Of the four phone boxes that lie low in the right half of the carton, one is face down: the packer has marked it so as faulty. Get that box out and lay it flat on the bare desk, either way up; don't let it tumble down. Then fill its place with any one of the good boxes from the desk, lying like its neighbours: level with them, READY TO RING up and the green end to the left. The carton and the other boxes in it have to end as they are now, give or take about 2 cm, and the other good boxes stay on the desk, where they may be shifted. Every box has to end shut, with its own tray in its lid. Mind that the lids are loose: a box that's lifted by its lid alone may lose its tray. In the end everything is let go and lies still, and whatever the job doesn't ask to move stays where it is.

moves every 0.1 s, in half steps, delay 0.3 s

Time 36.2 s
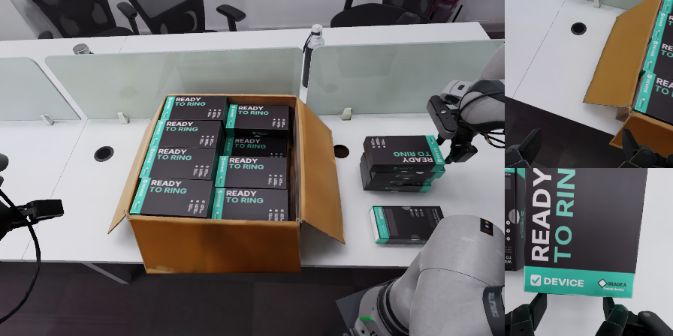C557 R628679374498600499498501600065e626562267 L392623307486588545596500529089e455571170

R478506511503506496500
R476506510503506496500
R480506509503506496500
R487508508501506496500
R493508507501506496500
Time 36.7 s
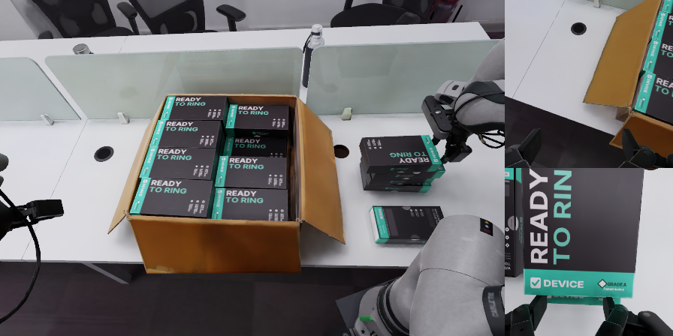C557 R626679375498600499498501600065e626561267 L392623307486588545596500529089e455571170

R495508507503506496500
R497508508502506498500
R497506508502506498500
R497506508502506498500
R497506508502506498500
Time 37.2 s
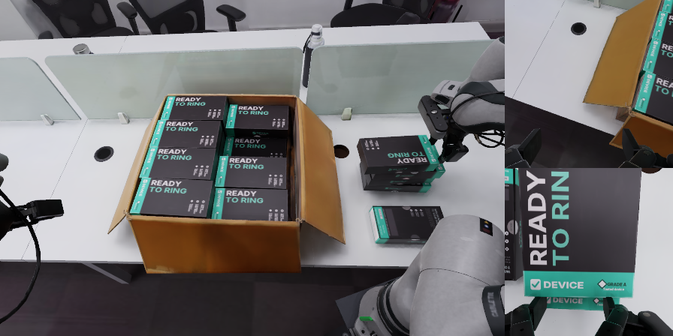C557 R625679375499600499498501600065e625561268 L392623307486588545596500529089e455571170

R497506508502506498500
R497506508502506498500
R497508506
R497506504
R498506502
R498504502
R498504502
R498504502
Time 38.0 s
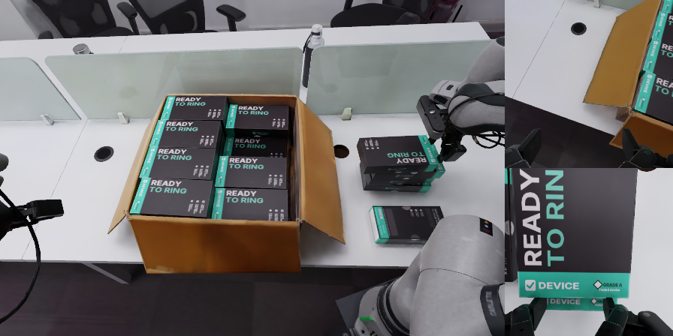C557 R624680376500600500499500600065e624560268 L392623307486588545596500529089e455571170

R498504502
R498504500
R498504500
R498504502
hold
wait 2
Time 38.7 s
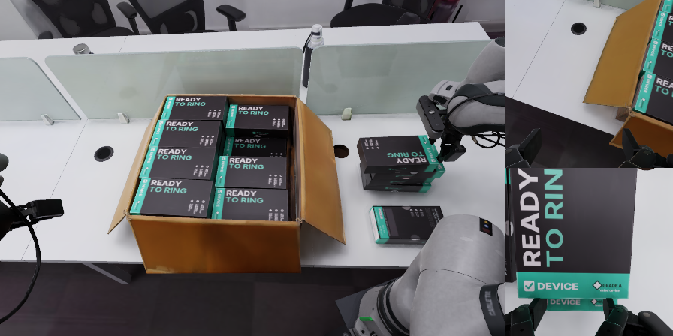C557 R624680376500600500500500600065e623559269 L392623307486588545596500529089e455571170

hold
hold
hold
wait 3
R510472500
R520446501500498498500
